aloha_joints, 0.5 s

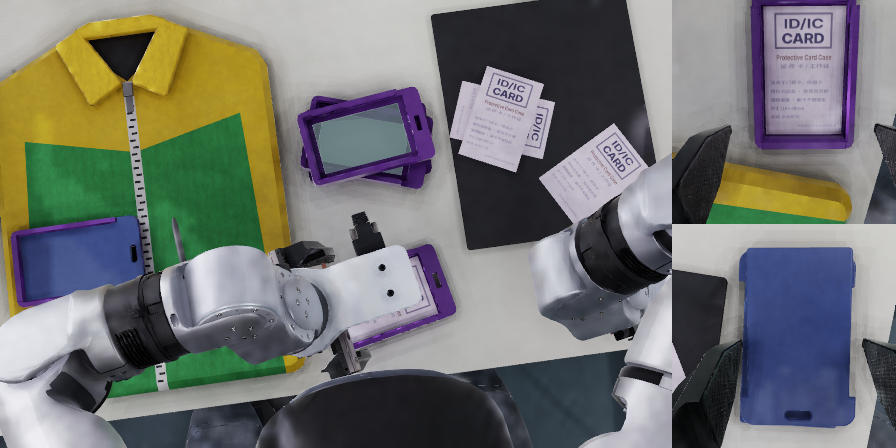R joints -92 -48 138 -28 -109 -61 18, 153 -260 22, 8 -46 -88, -99 -16 0, 67. L joints -53 31 -58 -26 -74 85 21, 165 -3 42, 7 -33 -94, -98 -20 0, 79. Camera 93 17 987, 15 -2 -99, -14 -99 0
[-0.920, 0.547, -1.006, -0.462, -1.285, 1.475, 0.361, 0.96, -1.600, -0.833, 2.410, -0.496, -1.900, -1.062, 0.316, 0.82]

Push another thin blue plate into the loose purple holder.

[-0.920, 0.547, -1.006, -0.462, -1.285, 1.475, 0.361, 0.98, -1.603, -0.827, 2.412, -0.486, -1.896, -1.058, 0.304, 0.58]
